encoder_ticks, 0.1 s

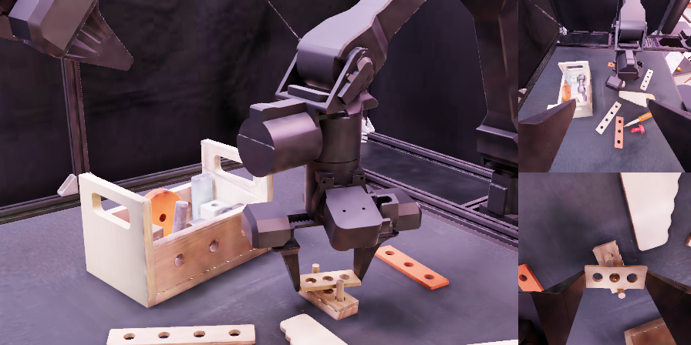R joints 7 114 80 -57 0 -66, -11 -116 34, 0 -2 -100, 38 93 -2, 64. L joints 1 69 74 -43 0 1, 28 122 303, 6 -79 -62, -100 -7 -1, 86. Camera -483 320 389, 76 -55 -34, -58 -81 0
2133,3345,2954,1403,2049,1296,64,2056,2834,2895,1554,2048,2056,86

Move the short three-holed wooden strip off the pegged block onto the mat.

2133,3327,2976,1366,2049,1296,55,2056,2834,2895,1554,2048,2056,86
